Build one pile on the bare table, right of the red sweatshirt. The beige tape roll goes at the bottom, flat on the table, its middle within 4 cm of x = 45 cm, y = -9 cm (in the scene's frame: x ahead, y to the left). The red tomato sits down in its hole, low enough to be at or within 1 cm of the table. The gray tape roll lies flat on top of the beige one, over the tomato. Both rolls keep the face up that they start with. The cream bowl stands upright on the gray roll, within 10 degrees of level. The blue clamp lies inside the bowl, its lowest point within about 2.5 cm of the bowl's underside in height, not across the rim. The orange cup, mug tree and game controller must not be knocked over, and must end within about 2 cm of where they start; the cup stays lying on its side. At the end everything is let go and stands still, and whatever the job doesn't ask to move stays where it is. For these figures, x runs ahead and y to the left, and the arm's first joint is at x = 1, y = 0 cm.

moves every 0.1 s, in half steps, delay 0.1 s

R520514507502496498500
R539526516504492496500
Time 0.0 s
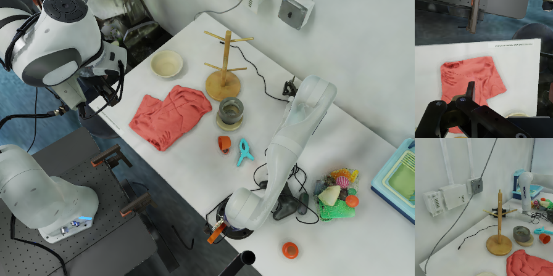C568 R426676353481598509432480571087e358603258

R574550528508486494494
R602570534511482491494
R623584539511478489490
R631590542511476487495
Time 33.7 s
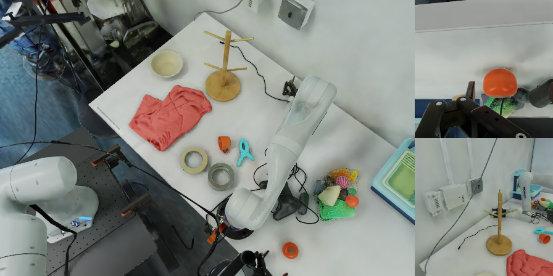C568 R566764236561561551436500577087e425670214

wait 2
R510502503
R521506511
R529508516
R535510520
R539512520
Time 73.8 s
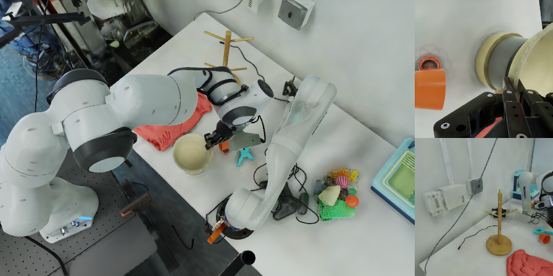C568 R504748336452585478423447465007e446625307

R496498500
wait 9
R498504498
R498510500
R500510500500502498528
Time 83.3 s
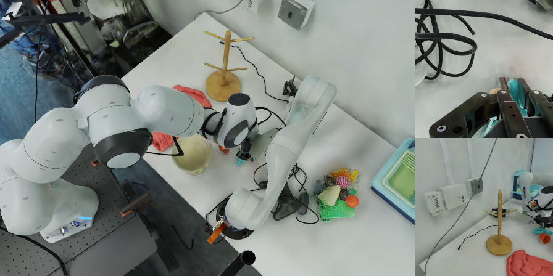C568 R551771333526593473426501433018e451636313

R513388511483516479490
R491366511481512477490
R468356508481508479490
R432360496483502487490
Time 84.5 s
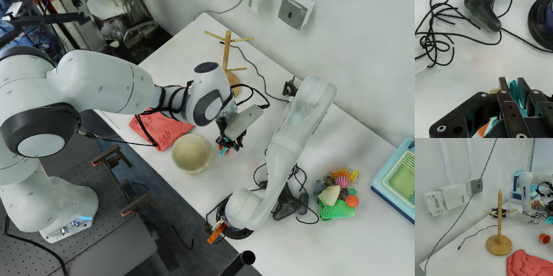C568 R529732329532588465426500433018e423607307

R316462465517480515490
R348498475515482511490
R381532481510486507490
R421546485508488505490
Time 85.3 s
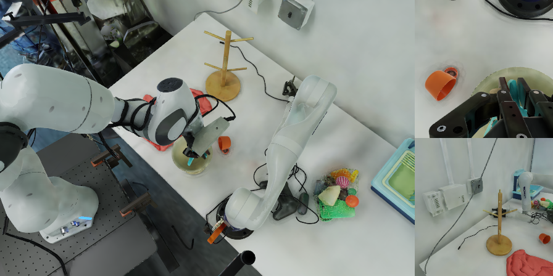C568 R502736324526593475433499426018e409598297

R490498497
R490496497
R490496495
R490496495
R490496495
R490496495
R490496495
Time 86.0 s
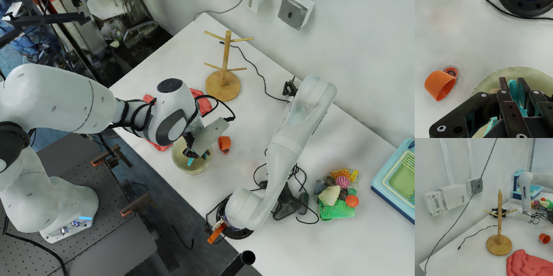C568 R502736324526593475433499426018e409598297

R490496497
R490496497
R492494498
R494492498
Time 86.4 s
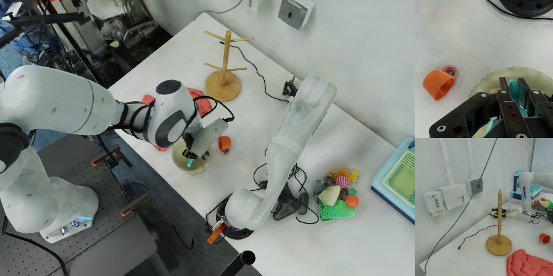C568 R502737324527593476433499425018e409598297

R494492498
R494492498
R494502500
R496514500
R496524502
R498532502
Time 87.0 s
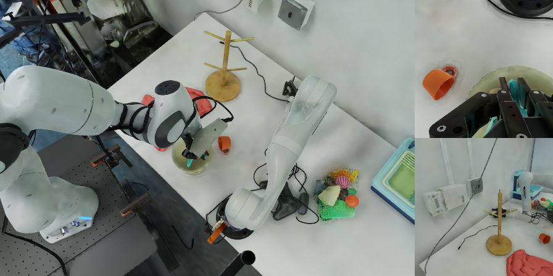C568 R501737324527593476434500425017e409598297

R500538502
R502542502
R504538502
R506532500
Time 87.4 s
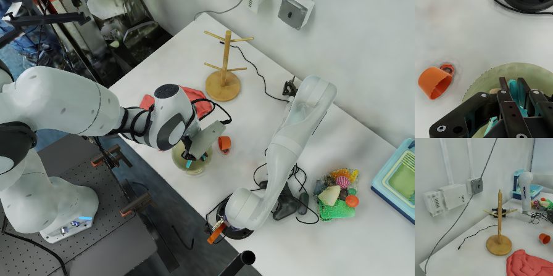C568 R500742324527593476434500425017e412599298

R508522500
R512512499
R512506499
R514502501
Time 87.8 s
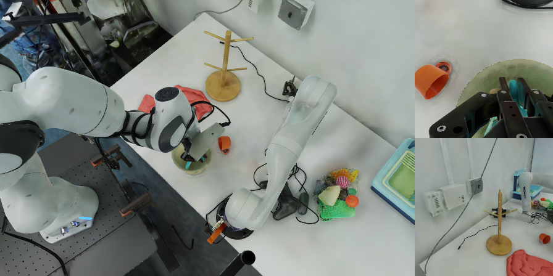C568 R500745324527593476434500425017e414600299

R514502501
R514502501
R514502501
R514502499
R512502499
R508502498
R506502498
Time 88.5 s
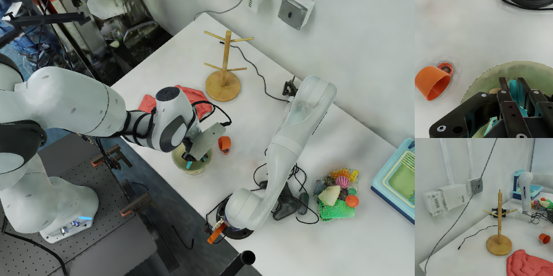C568 R501745324527593476434500425017e415601300

R506502498
R506502498
R506502498
R504500498
R504500498
R504500498
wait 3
R500500500500500500514
R500500502500500500514
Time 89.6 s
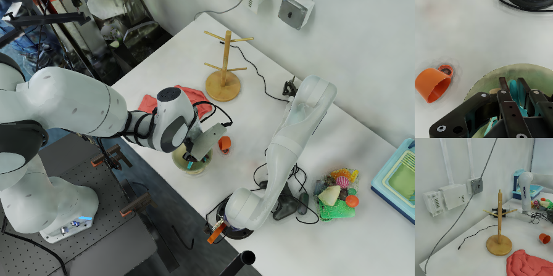C568 R501745324527593476433500425017e415601300

R500500502500500500514
R500500502500500500508
hold
hold
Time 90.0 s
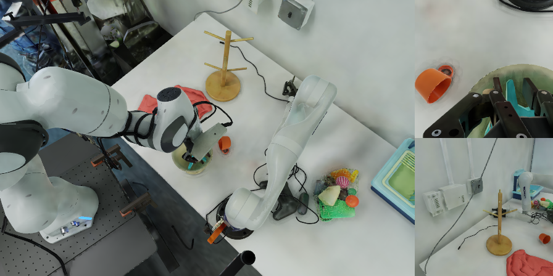C568 R501745324527593476434500425032e415601300

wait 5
R498480502
R498460502
R498428500
R494398498
R488386495
R482386493
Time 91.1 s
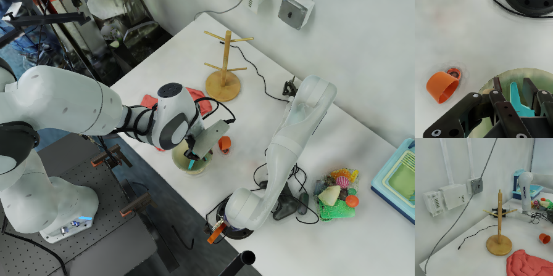C568 R504738325528593477433502426032e411599298

R476406493498498504500
R472428494498498506500
R472456494496498506500
R470476494497498508500
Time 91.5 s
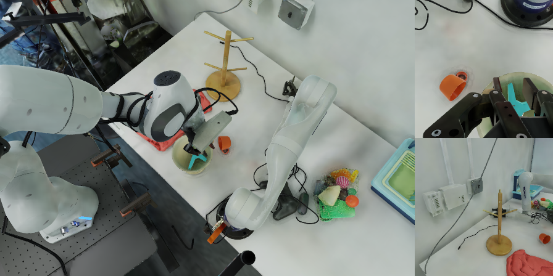C568 R505725325530593477433503426032e403596293

R472488494497498508500
R472494494498498508500
R474492496498498506500
R474492496498498506500
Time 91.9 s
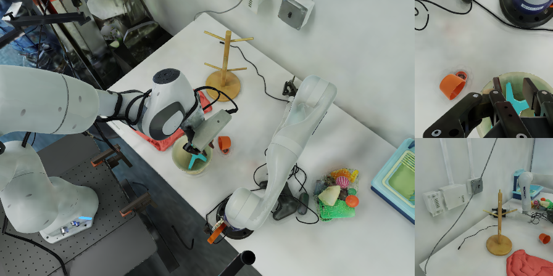C568 R505724325529593477433503426032e402596292

R474492496498498506500
R474492496498498506500
R474492496498498506500
R474492496498498506500
R476492493498498506500
R482494493
R490496493
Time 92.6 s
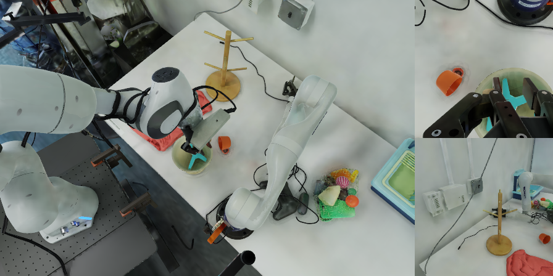C568 R502723325527593476434501425032e400595292

R496498494
R498500496
R498500496
R498500496
R498500496
R498500496
R500500496
R500500496
R500498496
R500498496
R500498496
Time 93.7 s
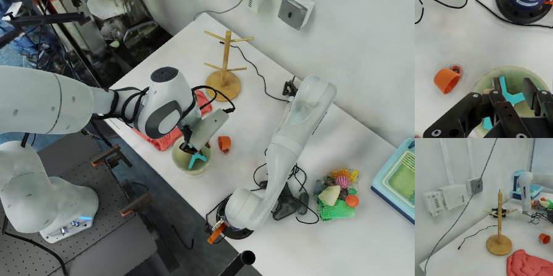C568 R501723325527593476434500425032e399595291

hold
hold
hold
hold
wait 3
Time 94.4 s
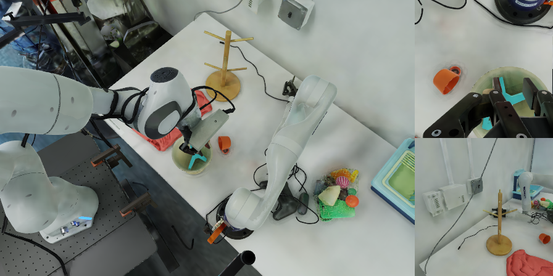C568 R501723324527593476434500425032e399595291

hold
hold
hold
hold
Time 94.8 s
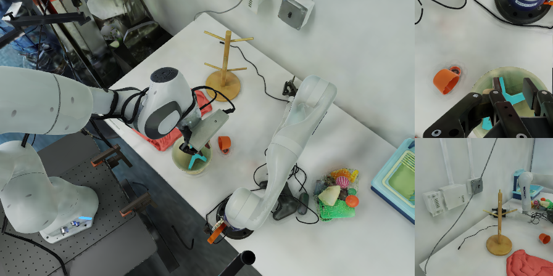C568 R501723324527593476434500425032e399595291

done
